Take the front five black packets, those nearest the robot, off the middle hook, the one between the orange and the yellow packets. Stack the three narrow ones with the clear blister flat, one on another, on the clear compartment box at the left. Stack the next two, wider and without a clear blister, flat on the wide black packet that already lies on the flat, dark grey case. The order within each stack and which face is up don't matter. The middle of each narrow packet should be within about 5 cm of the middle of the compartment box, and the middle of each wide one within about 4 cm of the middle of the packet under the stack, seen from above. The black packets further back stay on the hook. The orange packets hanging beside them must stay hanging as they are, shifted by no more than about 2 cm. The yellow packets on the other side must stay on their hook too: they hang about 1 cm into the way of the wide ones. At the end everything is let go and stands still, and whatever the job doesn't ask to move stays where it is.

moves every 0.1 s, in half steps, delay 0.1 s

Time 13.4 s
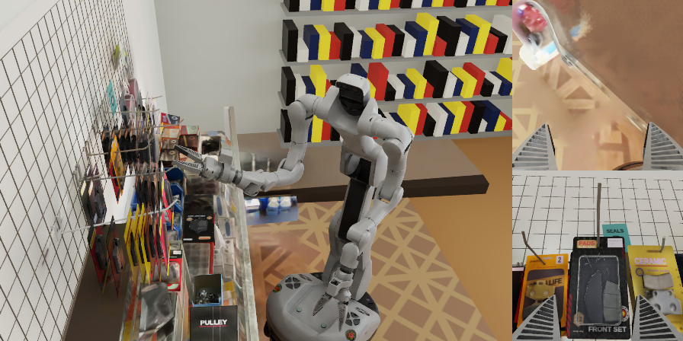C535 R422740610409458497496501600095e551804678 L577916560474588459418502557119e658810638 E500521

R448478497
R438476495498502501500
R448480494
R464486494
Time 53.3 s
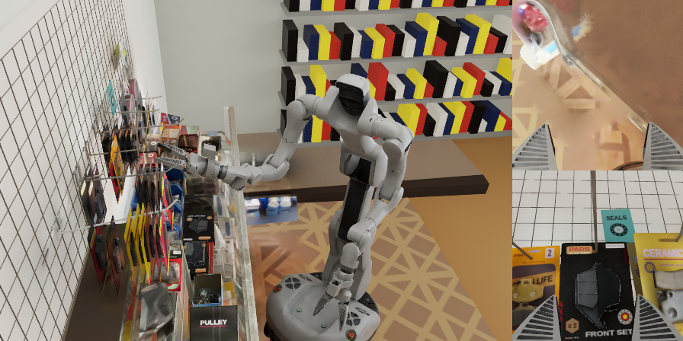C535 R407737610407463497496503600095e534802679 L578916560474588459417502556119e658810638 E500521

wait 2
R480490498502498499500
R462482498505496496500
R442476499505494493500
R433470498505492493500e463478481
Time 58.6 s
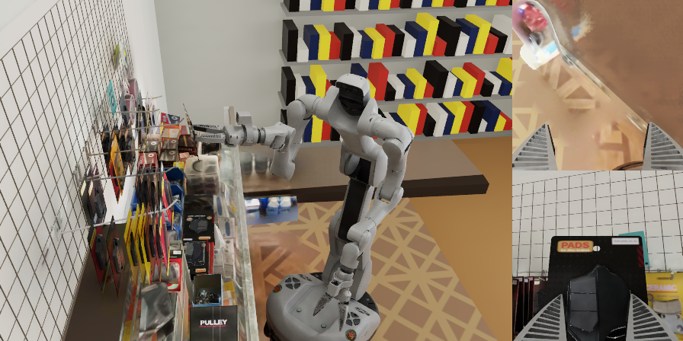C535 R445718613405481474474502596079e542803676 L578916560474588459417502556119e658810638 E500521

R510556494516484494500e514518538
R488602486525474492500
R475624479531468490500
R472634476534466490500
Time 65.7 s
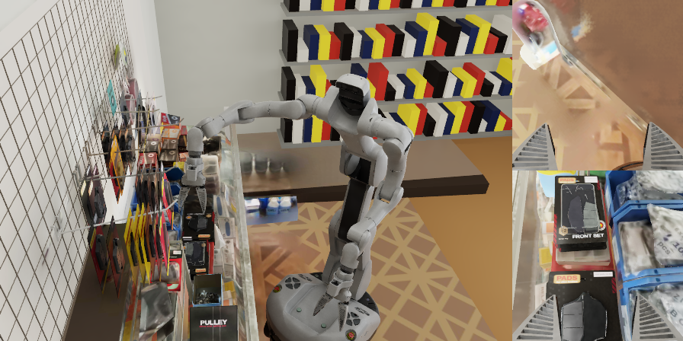C535 R430826635487589456401488505095e490766730 L578916560474588459417502556119e658810638 E500521

R473422437464508519500e528552505
R479426437464510519500e534566497
R478426440463512518500
R482428450464516519500
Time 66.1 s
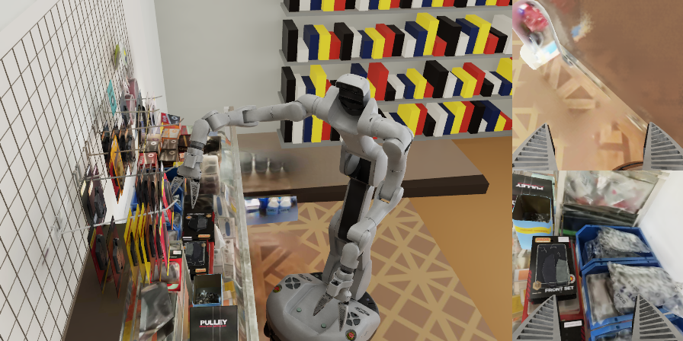C535 R422809623471573438404476516095e494772732 L578916560474588459417502556119e658810638 E500521

R481428456464518522500
R488436463465520521500
R490436469467522520500
R491438476467526520500
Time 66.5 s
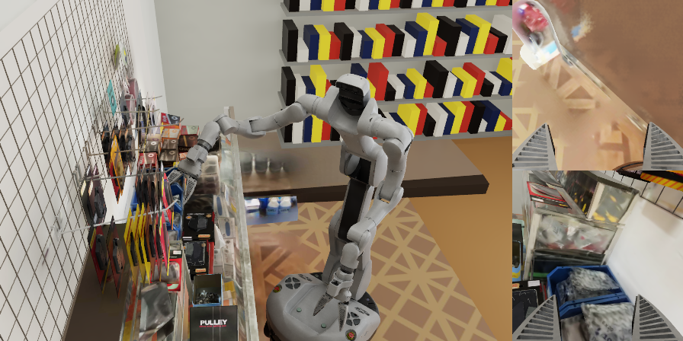C535 R417794614452550428412467535095e504786729 L578916560474588459417502556119e658810638 E500521

R490436482465528521500
R497442487467528520500
R499446490469528518500
R498448494469530518500
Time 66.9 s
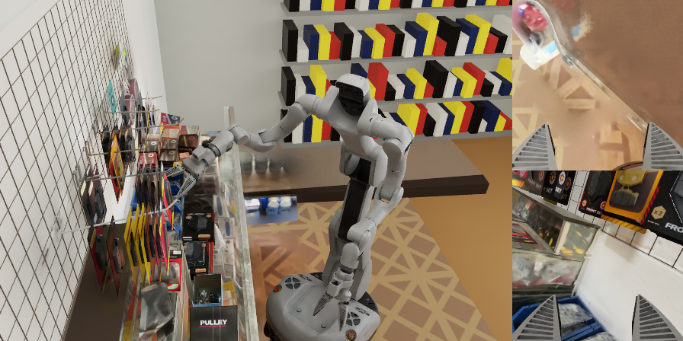C535 R413780610430521432430465562095e519800721 L578916560474588459417502556119e658810638 E500521

R497448497469530518500
R498448501469530518500
R497450505469532518500
R497450505470532517500
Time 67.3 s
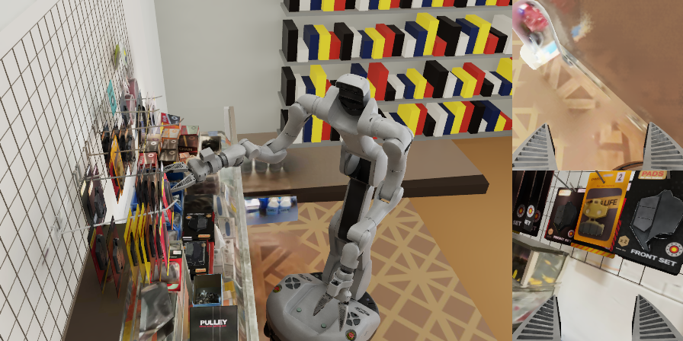C535 R412770610415498448451471582095e532808712 L578916560474588459417502556119e658810638 E500521

R495446504469532518500
R494444505469532518500
R494446505469532518500
R493440504469532518500
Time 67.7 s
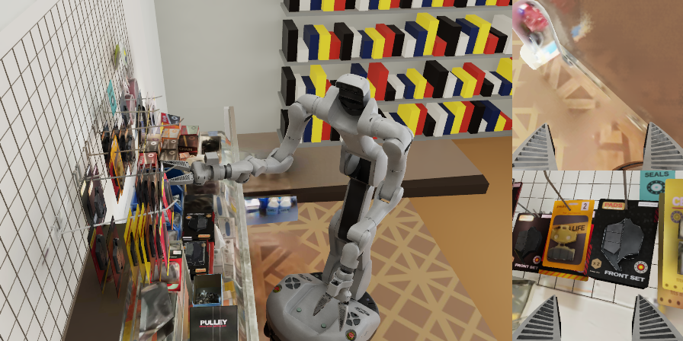C535 R410761610407477472475484596095e540809699 L578916560474588459417502556119e658810638 E500521

R491436502469532518500
R477418498476524515500
R466404494482514510500e479460406
R469416497490506506500e486468431
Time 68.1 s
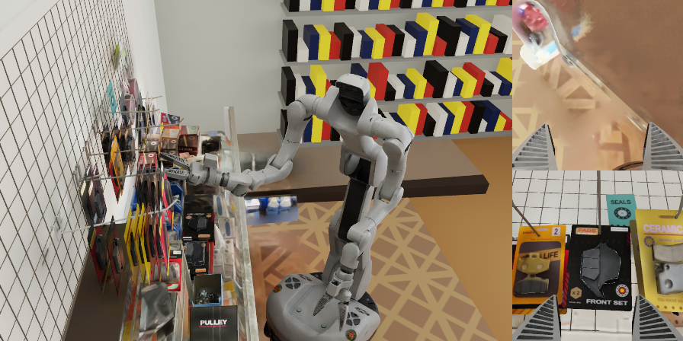C535 R407748610407464495495499600095e538805682 L578916560474588459417502556119e658810638 E500521

R478442492
R487472497
R494490502
hold
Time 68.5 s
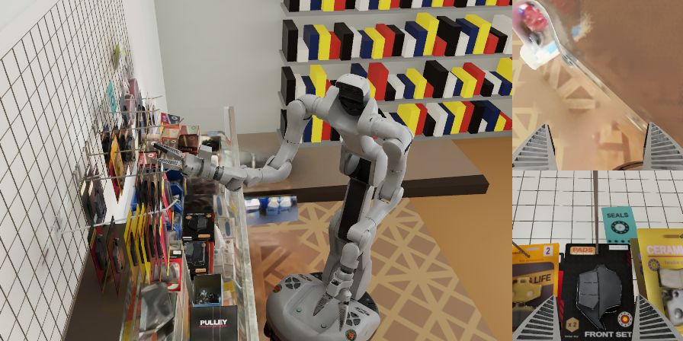C535 R403738609408462497496503600095e536801674 L578916560474588459417502556119e658810638 E500521

hold
R477492501500500497500
R459484501
R441474497499500496500
R432470497498500494500
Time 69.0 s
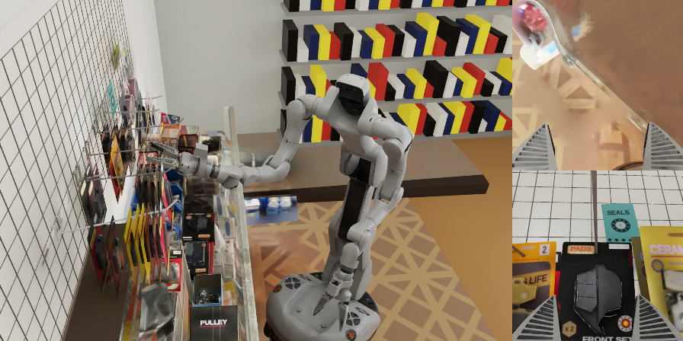C535 R398736609407463497496502600095e533799672 L578916560474588459417502556119e658810638 E500521

R442476496
R456484497
R467492498
R473494499
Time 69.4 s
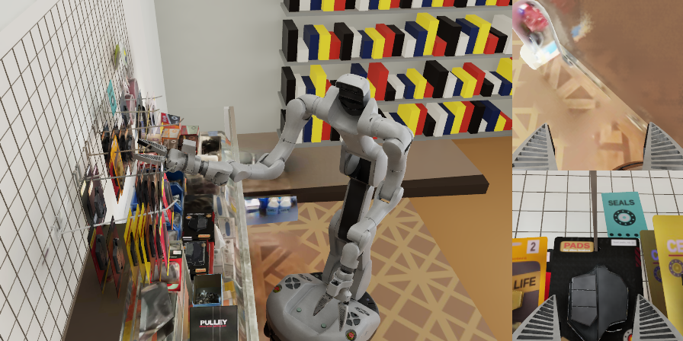C535 R387733609406466498497503600095e527794668 L578916560474588459417502556119e658810638 E500521

R483496498499498498494
R493496501499498498494
R498498501499500498488
R498500501498500501488
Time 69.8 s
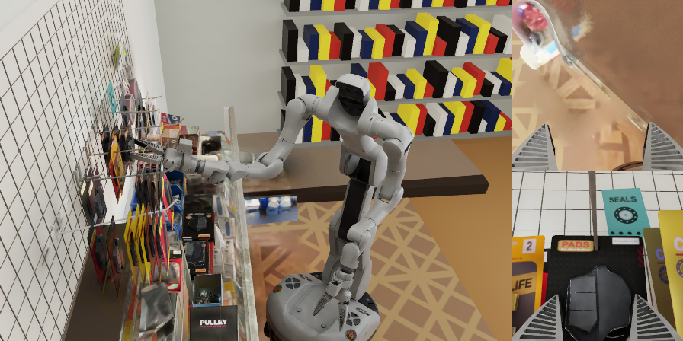C535 R385732609406466497496503600086e525793667 L578916560474588459417502556119e658810638 E500521

R498502501498500501488
R498500501499500498488
R500500500499500498494
R500500500500500500494
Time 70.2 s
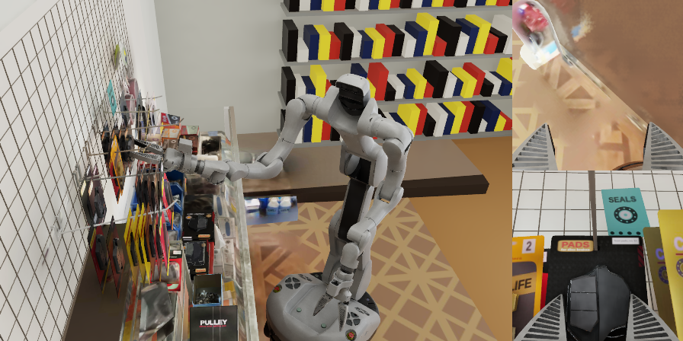C535 R385732609406466497496503600079e525793667 L578916560474588459417502556119e658810638 E500521

R500500500500500500494
R500500500500500500504
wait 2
R503500500500498500500
R504498502500496500500
R508498501503488500500
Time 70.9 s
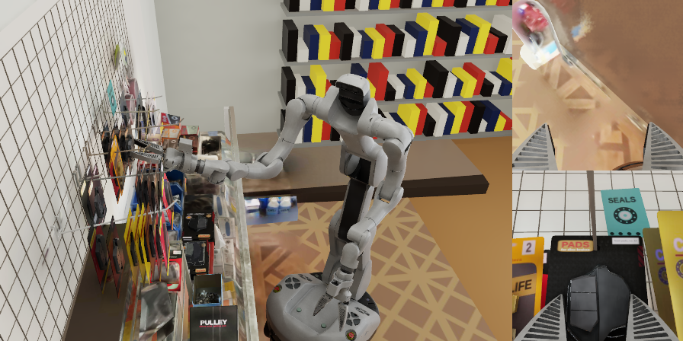C535 R385732609406466497495504600079e525793668 L578916560474588459417502556119e658810638 E500521

R510500499504482499500
R514500504508476501500
R518502509510470502500
R520502512508464504500
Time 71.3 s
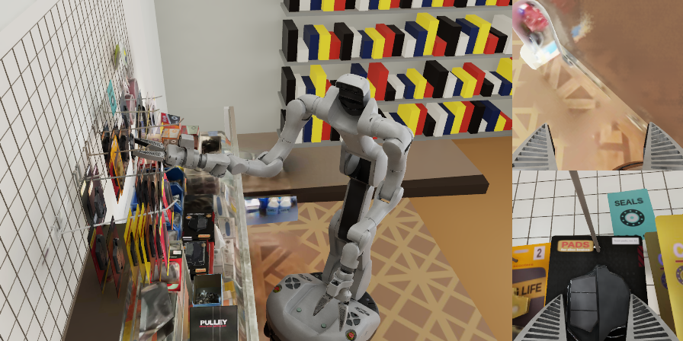C535 R387730609408466482480501598079e525797676 L578916560474588459417502556119e658810638 E500521

R523504509507460502500
R525504505504464502500
R524502504504470502500
R542498504503484500500
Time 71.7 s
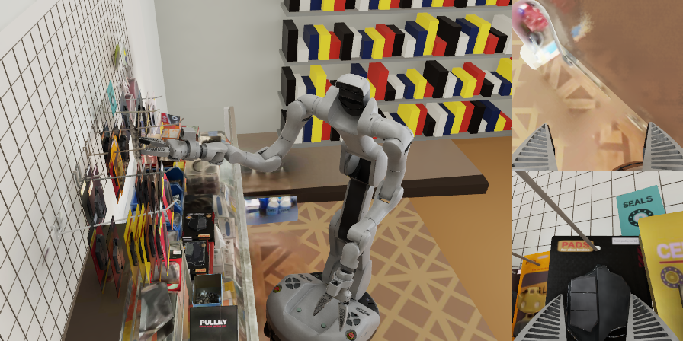C535 R391731610416466458456498590079e524802689 L578916560474588459417502556119e658810638 E500521

R562496506
R572500502503498495500
R572500502505498493500
R571500504505500493500
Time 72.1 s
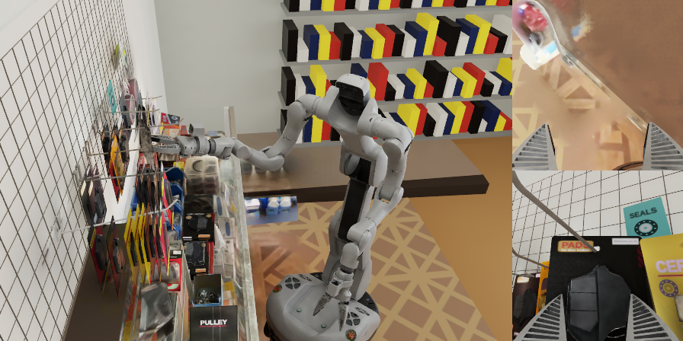C535 R402729612417468454452497588079e527805695 L578916560474588459417502556119e658810638 E500521

R571500504505500491500
R571500504505504491500
R571498504504508492500
R569498505501516492500
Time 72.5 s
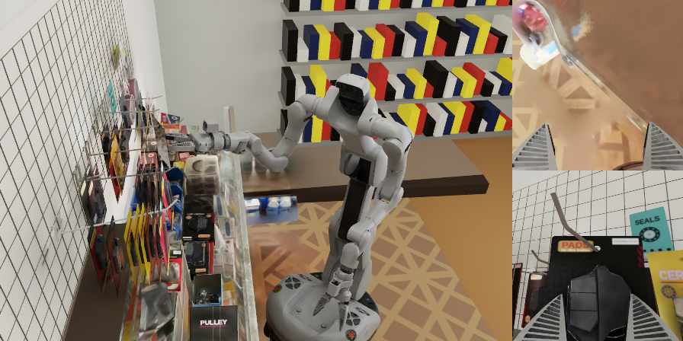C535 R417728613415474455454498589079e533807695 L578916560474588459417502556119e658810638 E500521

R566496505499524490500
R557490502498522491500
R545488504498520494500
R539488504497516497500
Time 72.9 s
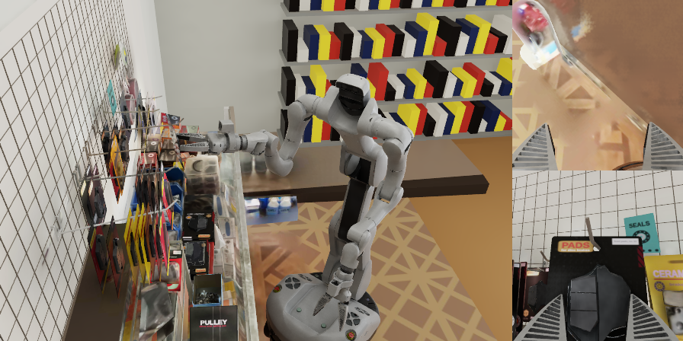C535 R429728613408479468467500594079e539807688 L578916560474588459418502556119e658810638 E500521

R537486503497512497500
R529480504499508498500
R524472504497506500500
R524468506
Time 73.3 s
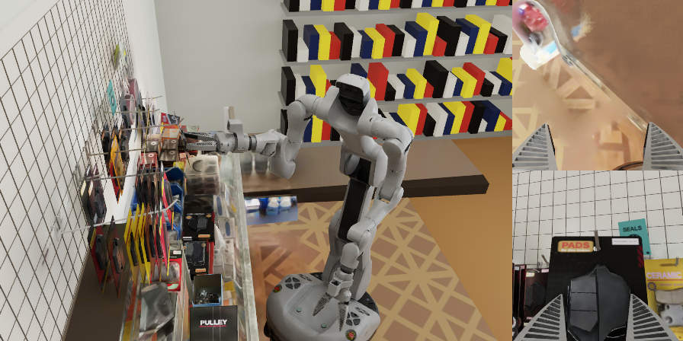C535 R436726612405481475474501597078e542805681 L578916560474588459418502556119e658810638 E500521

R526468507
R528466508
R528464508
R540474508
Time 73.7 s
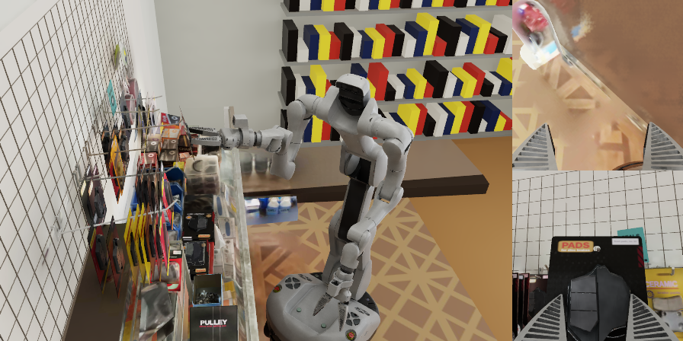C535 R441720613405481476475502597078e543804677 L578916560474588459418502556119e658810638 E500521

R553486508500500500500
R533528499510488497500e524514522
R508564491519480495500e514524551
R484610484528472493500
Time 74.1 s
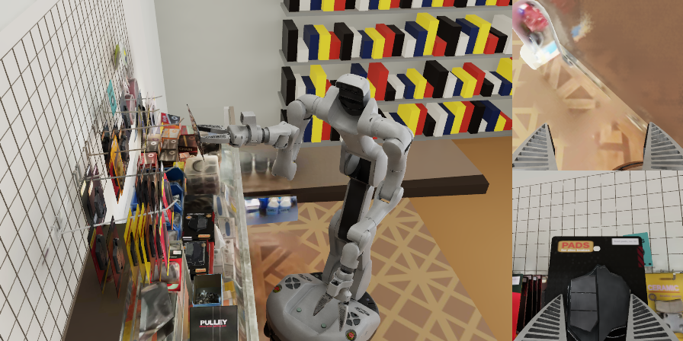C535 R448721612406483470469498595078e544804678 L578916560474588459417502556119e658810638 E500521

R475632476534466490500
R472640476536464491500
R475640474536464491500
R474640472535464492500
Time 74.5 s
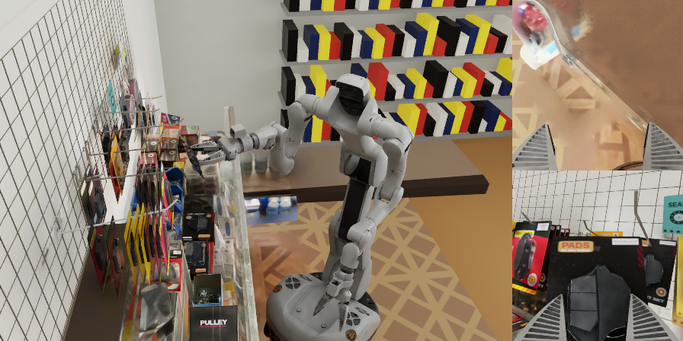C535 R443745609416498446447482583078e540808696 L578916560474588459417502556119e658810638 E500521

R473642473535464492500
R471642475536464491500
R471640475536462491500
R472634485536464491500
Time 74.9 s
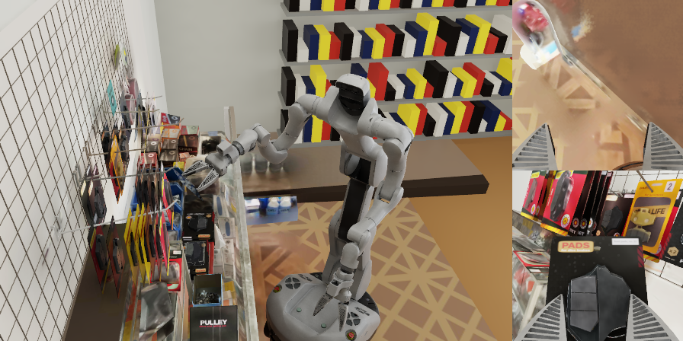C535 R437773604433518428426469560078e530806714 L578916560474588459417502556119e658810638 E500521

R471630493538466489500
R479620512540470485500
R480602529538476484500
R486586548540480482500
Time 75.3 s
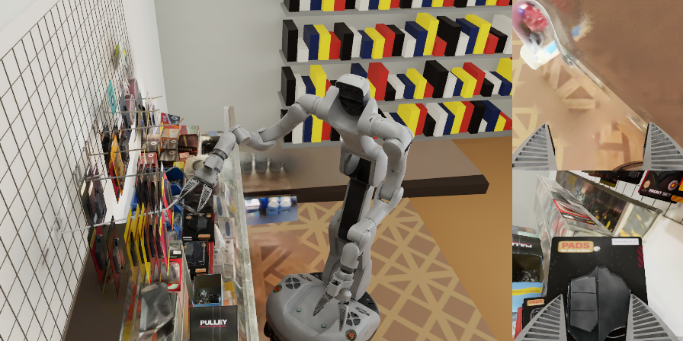C535 R434799604454544423412466532078e515797725 L578916560474588459417502556119e658810638 E500521

R492582559542482478500
R496570576543488477500
R498560588543492477500
R501552595543494477500
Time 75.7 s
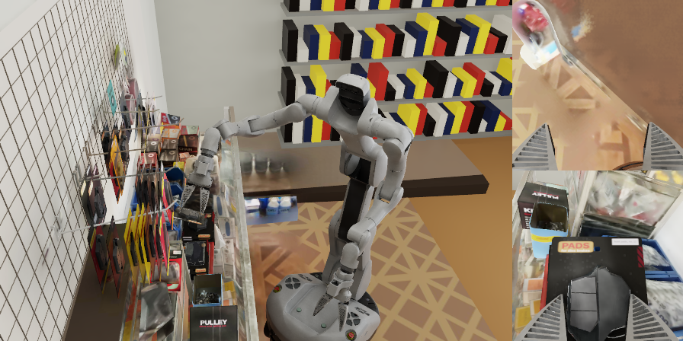C535 R434815617473571435404475512078e501782730 L578916560474588459417502556119e658810638 E500521

R501546598543494477500
R500544597542494478500
R494540593539496478500
R486550561525498487500
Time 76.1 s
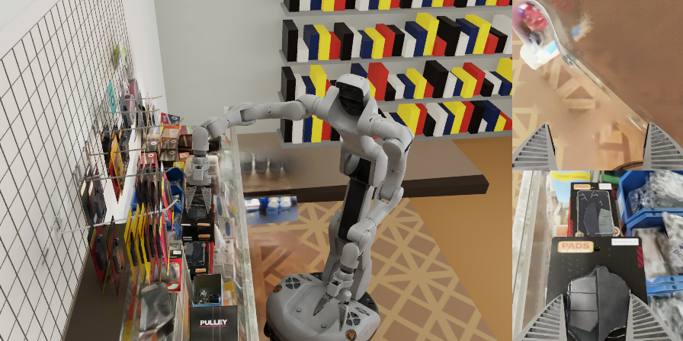C535 R439830637493592460400493501078e491768730 L578916560474588459417502556119e658810638 E500521

R479556525510500497500
R494566508
R500564503
R503548503
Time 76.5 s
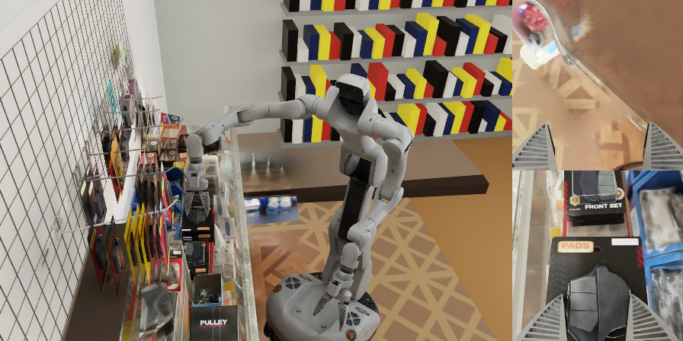C535 R436840643497595468400497500078e490767728 L578916560474588459417502556119e658810638 E500521

R505538503e501504502
R503520503e500496503
hold
R497496500
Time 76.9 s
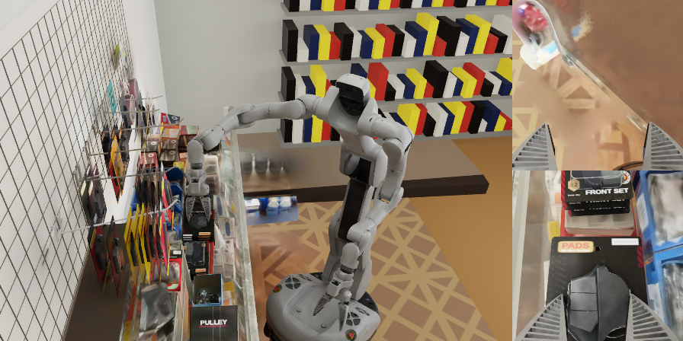C535 R437846643497595468400497500078e491769728 L578916560474588459417502556119e658810638 E500521

hold
hold
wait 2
R500500500500500500519
R500500500500500500519
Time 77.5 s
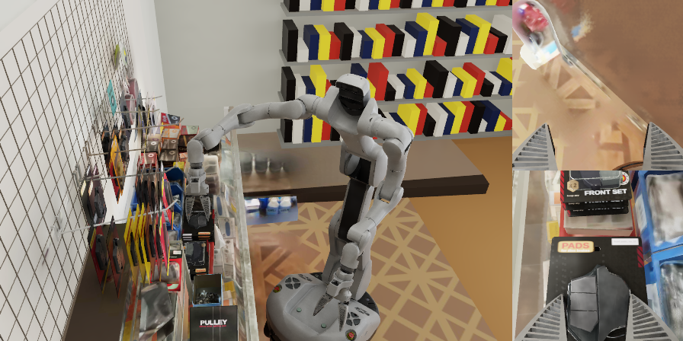C535 R437846644497595468400497500080e491769728 L578916560474588459417502556119e658810638 E500521

R500500500500500500513
hold
hold
hold
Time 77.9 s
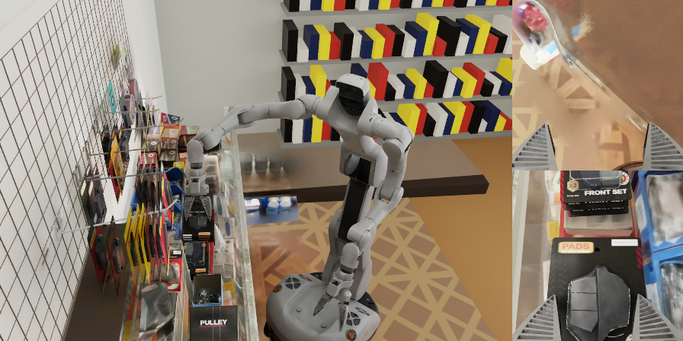C535 R437846644497595468400497500095e491768728 L578916560474588459417502556119e658810638 E500521

hold
R500480500
R500460500
R498424494496506501500
R495400491490510501500
R491398489484518500500
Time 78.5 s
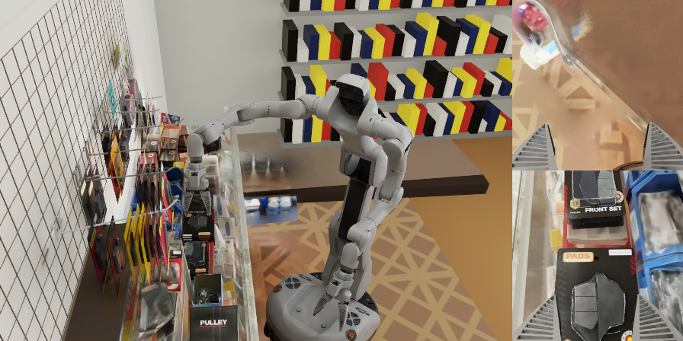C535 R436835642496594465400496502095e490765729 L578916560474588459417502556119e658810638 E500521

R492410491480524501500
R499444498486520499500
R509480505493514495500
R507494502497506497500
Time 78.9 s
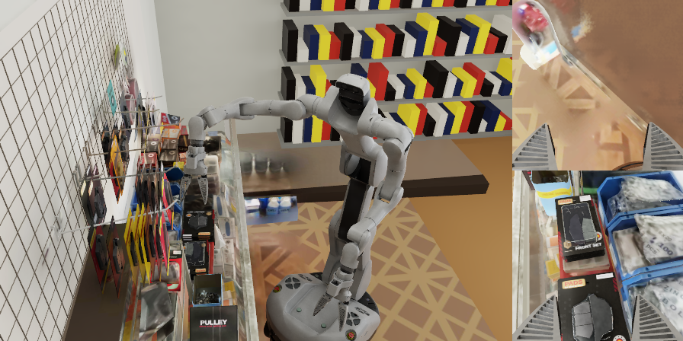C535 R434816639489588454401496516095e490762732 L578916560474588459417502556119e658810638 E500521

R505506503
R505510503
R504508502
R504506502
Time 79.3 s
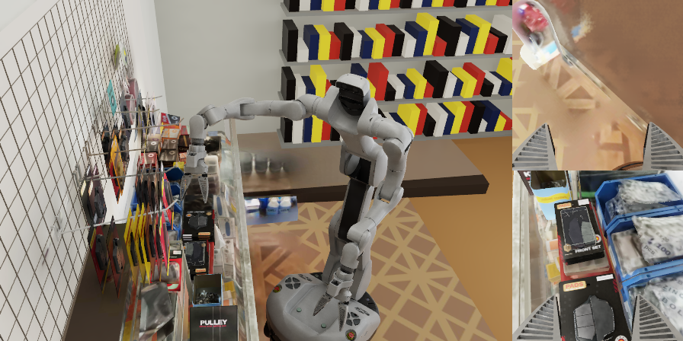C535 R434816639489588454402497517095e490763733 L578916560474588459417502556119e658810638 E500521

R503504503
R501504502
hold
hold
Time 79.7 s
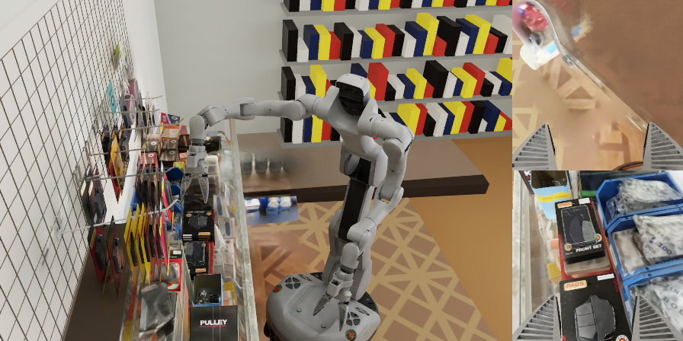C535 R435816639489588454402497517095e490763733 L578916560474588459417502556119e658810638 E500521

hold
hold
hold
hold
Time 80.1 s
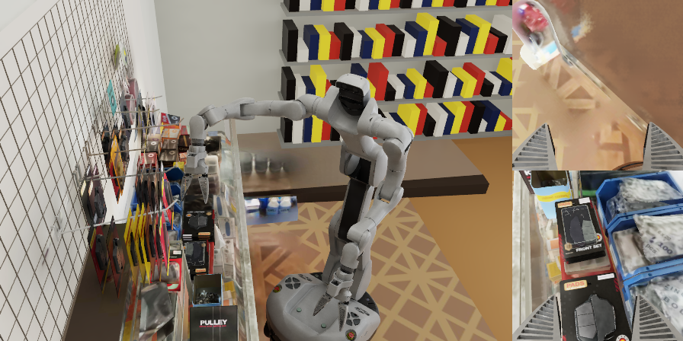C535 R435816639489588454402497517095e490763733 L578916560474588459417502556119e658810638 E500521

hold
hold
hold
hold
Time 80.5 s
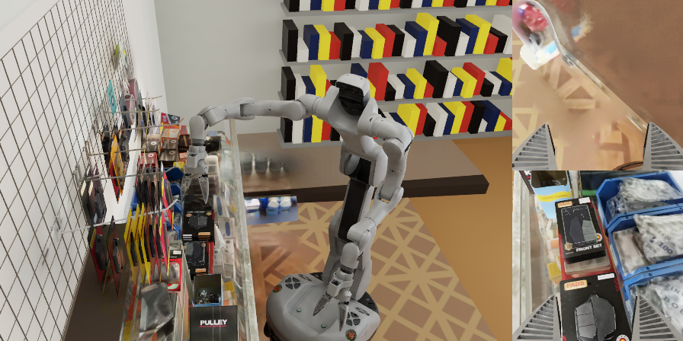C535 R435816639490588454402497517095e490763733 L578916560474588459417502556119e658810638 E500521

done
